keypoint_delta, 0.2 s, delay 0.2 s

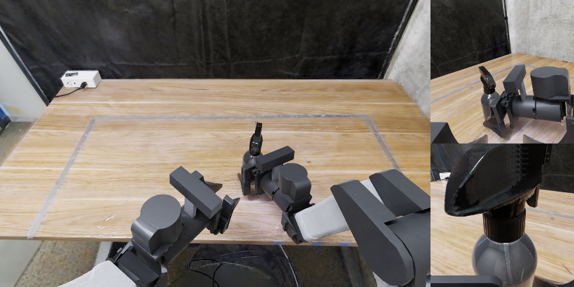R 98 604 452, -43 20 88, 90 0 44, 73. L 20 478 296, 66 10 75, 74 7 -66, 47. Camera 635, -1 73 69, 100 1 0

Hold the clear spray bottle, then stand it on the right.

R500500500550500524450500476 L500500500503500497496499503
